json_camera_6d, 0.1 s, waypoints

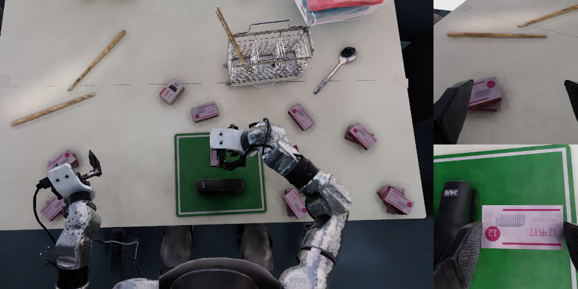R 8 20 811, -62 23 75, -2 -96 27, 68. L -342 38 765, -38 -74 56, 91 -39 10, 81. Camera 863, 1 -21 -98
{"right": {"position": [0.008, 0.020, 0.811], "rotation": [-0.784, -0.151, -0.603, -0.024, -0.962, 0.272], "gripper": 0.068}, "left": {"position": [-0.342, 0.038, 0.765], "rotation": [-0.145, -0.553, -0.821, 0.915, -0.391, 0.102], "gripper": 0.081}}

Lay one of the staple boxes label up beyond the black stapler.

{"right": {"position": [0.010, 0.019, 0.826], "rotation": [-0.814, -0.115, -0.570, -0.028, -0.971, 0.236], "gripper": 0.055}, "left": {"position": [-0.371, 0.042, 0.770], "rotation": [-0.237, -0.590, -0.772, 0.849, -0.513, 0.131], "gripper": 0.082}}
